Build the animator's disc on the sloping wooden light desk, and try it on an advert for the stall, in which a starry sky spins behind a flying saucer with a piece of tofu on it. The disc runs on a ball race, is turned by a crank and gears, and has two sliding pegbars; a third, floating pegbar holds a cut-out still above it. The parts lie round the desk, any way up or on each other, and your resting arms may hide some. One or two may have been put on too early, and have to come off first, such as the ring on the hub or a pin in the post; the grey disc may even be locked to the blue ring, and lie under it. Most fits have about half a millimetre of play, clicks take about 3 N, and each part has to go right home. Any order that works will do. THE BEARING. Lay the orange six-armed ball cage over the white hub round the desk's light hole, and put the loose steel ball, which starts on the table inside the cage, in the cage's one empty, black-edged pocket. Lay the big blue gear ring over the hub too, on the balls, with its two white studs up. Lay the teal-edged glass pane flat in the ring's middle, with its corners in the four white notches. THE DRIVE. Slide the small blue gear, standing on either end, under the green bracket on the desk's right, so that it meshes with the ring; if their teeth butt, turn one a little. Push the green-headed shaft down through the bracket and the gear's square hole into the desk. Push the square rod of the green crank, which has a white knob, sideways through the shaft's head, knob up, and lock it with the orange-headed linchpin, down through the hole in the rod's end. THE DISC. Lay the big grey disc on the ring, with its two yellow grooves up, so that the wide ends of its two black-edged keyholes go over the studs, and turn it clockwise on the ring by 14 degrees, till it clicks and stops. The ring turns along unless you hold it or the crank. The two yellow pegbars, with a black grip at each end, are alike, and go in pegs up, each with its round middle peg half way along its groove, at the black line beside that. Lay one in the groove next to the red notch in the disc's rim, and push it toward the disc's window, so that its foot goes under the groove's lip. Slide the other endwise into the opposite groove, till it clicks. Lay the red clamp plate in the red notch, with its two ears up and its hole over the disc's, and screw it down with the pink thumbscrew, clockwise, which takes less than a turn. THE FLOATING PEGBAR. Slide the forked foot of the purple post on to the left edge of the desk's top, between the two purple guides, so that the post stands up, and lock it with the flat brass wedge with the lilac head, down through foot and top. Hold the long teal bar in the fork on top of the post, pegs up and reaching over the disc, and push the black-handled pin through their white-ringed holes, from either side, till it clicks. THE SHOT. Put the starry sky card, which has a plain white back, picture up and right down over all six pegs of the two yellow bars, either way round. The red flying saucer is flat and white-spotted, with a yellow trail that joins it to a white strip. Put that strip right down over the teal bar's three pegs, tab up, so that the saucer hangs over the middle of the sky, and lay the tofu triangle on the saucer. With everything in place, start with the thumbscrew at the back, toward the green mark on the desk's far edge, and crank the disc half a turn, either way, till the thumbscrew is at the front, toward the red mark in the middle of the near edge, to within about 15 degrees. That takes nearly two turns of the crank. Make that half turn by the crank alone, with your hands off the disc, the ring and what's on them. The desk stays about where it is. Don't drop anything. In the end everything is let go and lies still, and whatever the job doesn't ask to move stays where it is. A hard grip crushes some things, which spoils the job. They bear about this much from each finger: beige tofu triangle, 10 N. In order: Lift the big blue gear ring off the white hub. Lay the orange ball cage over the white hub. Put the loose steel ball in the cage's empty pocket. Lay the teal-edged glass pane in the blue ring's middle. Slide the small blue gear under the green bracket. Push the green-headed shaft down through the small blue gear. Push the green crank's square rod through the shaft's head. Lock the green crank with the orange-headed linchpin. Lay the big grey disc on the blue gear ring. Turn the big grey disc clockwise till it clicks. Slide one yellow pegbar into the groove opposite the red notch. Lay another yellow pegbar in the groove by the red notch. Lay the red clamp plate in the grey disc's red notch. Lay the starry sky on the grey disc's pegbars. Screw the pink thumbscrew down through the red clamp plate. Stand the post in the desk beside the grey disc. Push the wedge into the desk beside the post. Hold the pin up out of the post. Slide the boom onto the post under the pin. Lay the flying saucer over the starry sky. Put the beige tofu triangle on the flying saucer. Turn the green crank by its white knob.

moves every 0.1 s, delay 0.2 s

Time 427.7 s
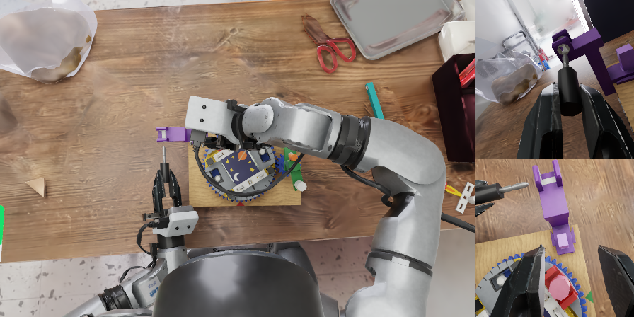C576 R491645301436573525523486596040e559602271 L469653283487491599587547516016e439637214

R531502515495517511500
R533504514495517510500
R525503510497512507500
R525504509497512506500
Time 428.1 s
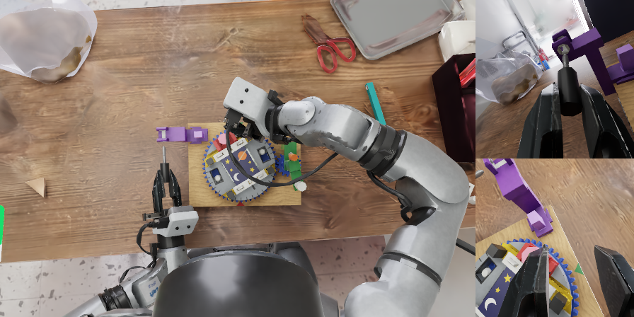C576 R504647307435567535545497589034e568607266 L469653283487491599587547516016e439637214

R530506510497513506500
R533508510497514505500
R534508508498513505500
R536509507498514504500e514508482
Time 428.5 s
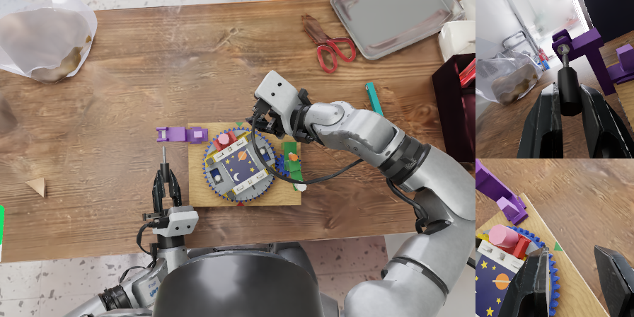C576 R514650311437565543559503581034e574609261 L469653283487491599587547516016e439637214

R539509507498514503500e513508481
R524503506500509502500
R528503507501509500500
R533508504500511500500
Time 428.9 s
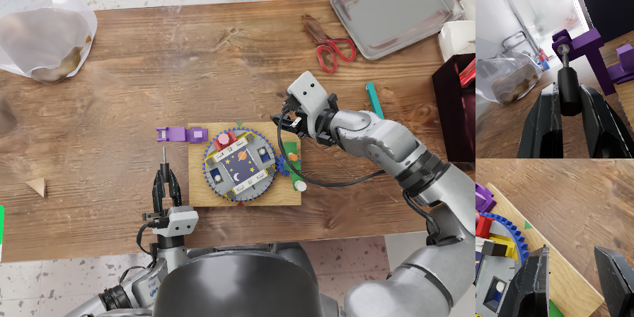C576 R526654312442564551570508571034e579611255 L469653283487491599587547516016e439637214

R541512503499513500500
R527506503499509501500
R528505502500509501500
R533508499499510500500
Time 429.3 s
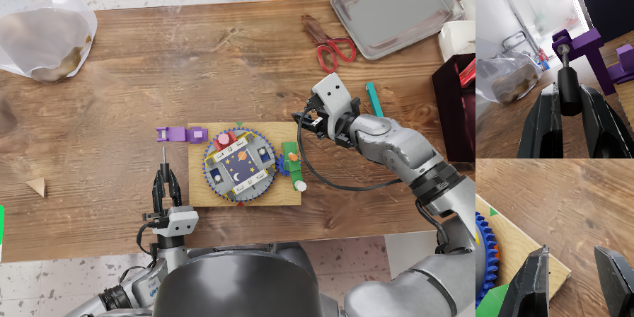C576 R537657314449565557579508561034e582611250 L469653283487491599587547516016e439637214

R541511499498512499500
R528506500499508500500
R529507498499508500500
R534509496499510499500
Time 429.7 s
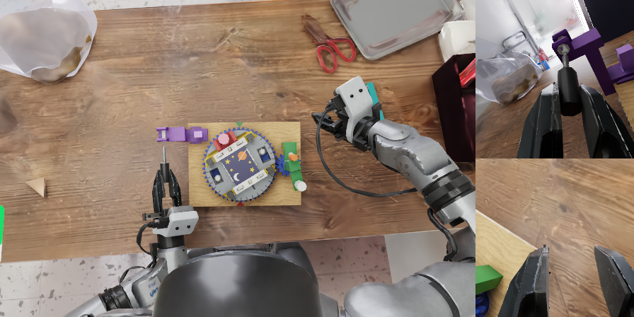C576 R548660314457566562585508552034e584610247 L469653283487491599587547516016e439637214

R542511495499512498500
R529506497500509499500
R530506496500508498500
R535508494499509497500
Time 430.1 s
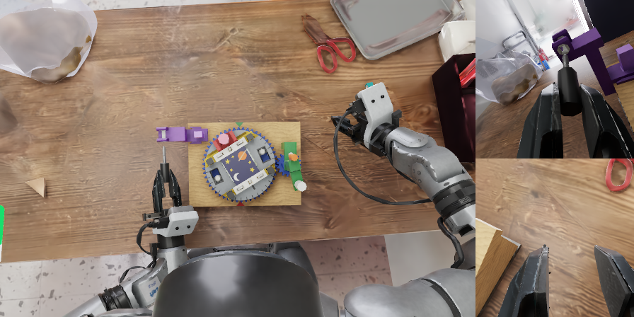C576 R559663313465567566591507542034e585610244 L469653283487491599587547516016e439637214

R543511493498511496500
R531507495499508498500e502503491
R531508494499508497500e502504491
R536510493499509495500
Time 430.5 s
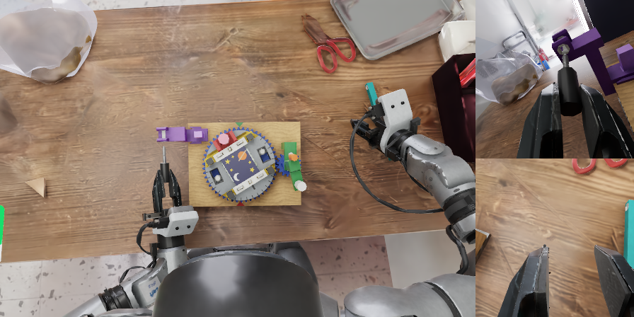C576 R570666312473568568594505532034e586610241 L469653283487491599587547516016e439637214

R540512492499509495500
R530509493499507496500
R524511495499505496500
R521514495498504496500
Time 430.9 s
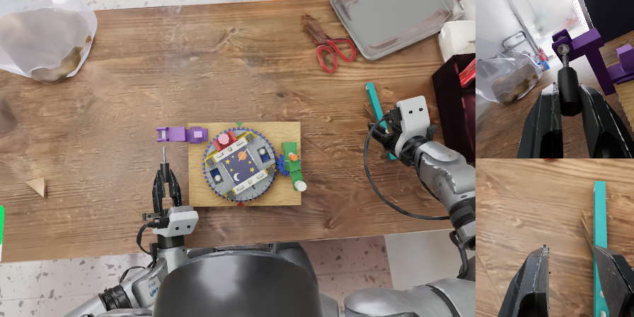C576 R580669310482569570597501523034e586612239 L469653283487491599587547516016e439637214

R522516495498504496500
R519514494498504496500
R515512494498503497500
R510511495498501498500
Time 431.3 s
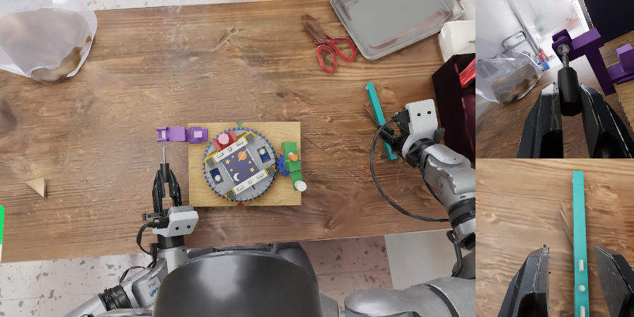C576 R586672311487569571598499519034e585614240 L469653283487491599587547516016e439637214

R506511496
R505511496
R505511496498501498500
R505511496498501498500
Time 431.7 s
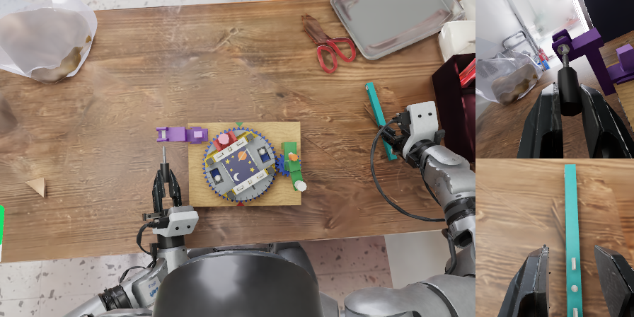C576 R586675311487569571598499518034e584616241 L469653283487491599587547516016e439637214

R505511496498500498500
R505509496498500498500
R505507495498500498500
R505505494
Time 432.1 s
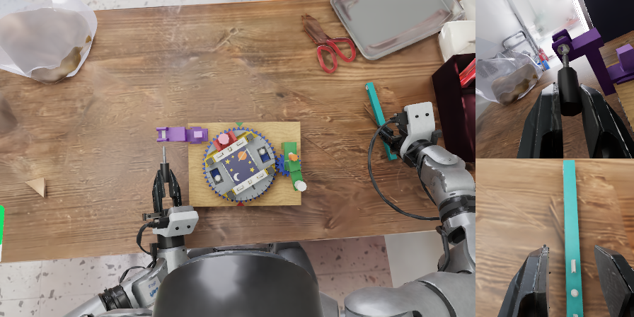C576 R587677312488569571598499517034e583617242 L469653283487491599587547516016e439637214

R504505494
R503505494
R503505494
R503504495
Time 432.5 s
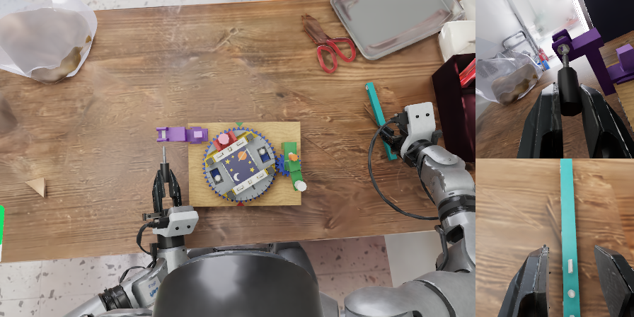C576 R587677312489569571599498517034e583618242 L469653283487491599587547516016e439637214

R503502496
R502501497
hold
hold
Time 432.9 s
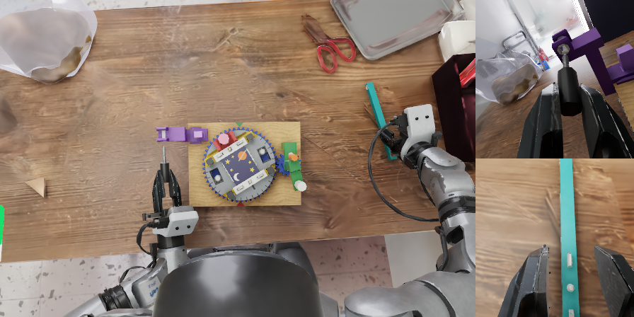C576 R588678311489571570598498517034e583618242 L469653283487491599587547516016e439637214

hold
hold
R500505503
R499509504
R500510505
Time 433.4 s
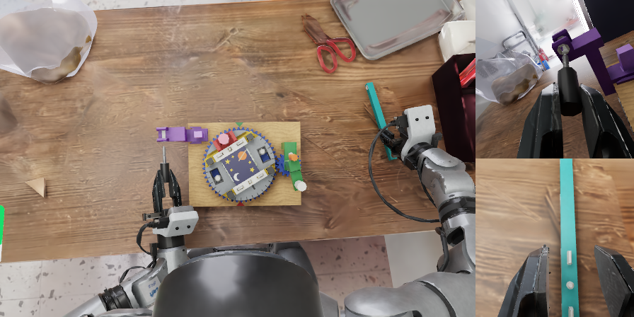C576 R588679311489571570598498517034e583618242 L469653283487491599587547516016e439637214

R499509504
R499507503
R499506502
R498506503
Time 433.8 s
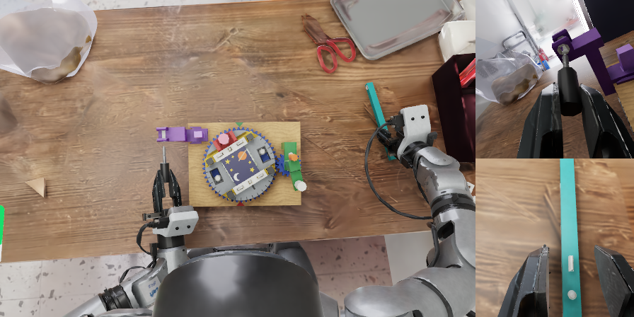C576 R588682312490571570599497517034e581621244 L469653283487491599587547516016e439637214

R498507504
R498507504
R499505502
R499503501
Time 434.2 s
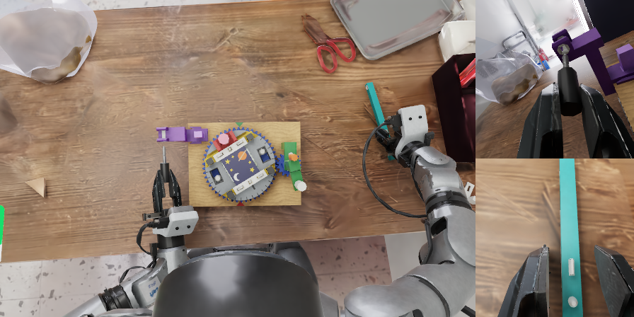C576 R588684313490570570599498517034e580622245 L469653283487491599587547516016e439637214

R498502501
R497501501
R497501501
R496501501500499500466
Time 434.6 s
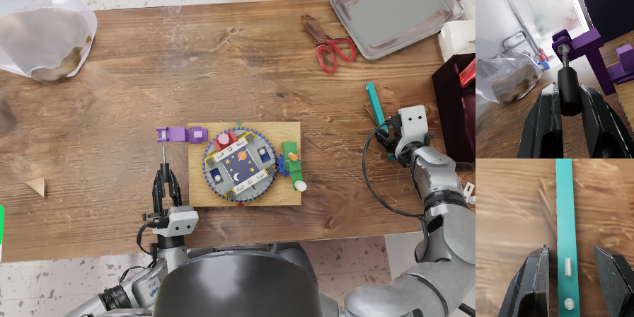C576 R588684313490571570599497516034e579623246 L469653283487491599587547516016e439637214

R497500501500499500466
R498500501500499500481
R499500500500500500487
R500500500500500500487
